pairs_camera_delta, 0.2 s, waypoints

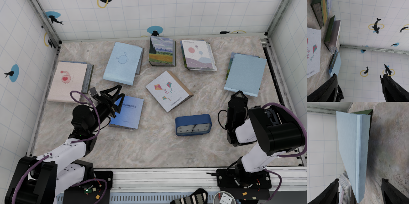R 374 -19 1001, 39 -60 70, 3 76 65, 49. L -129 -38 891, 60 -71 37, -14 -55 -82, 52. Camera 943, -5 -49 -87

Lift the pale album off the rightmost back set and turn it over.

R: position x=+1 y=-9 z=-6 rotation rx=+2.4 ry=-0.2 rz=-1.2 grip=-1 | L: grip=+1
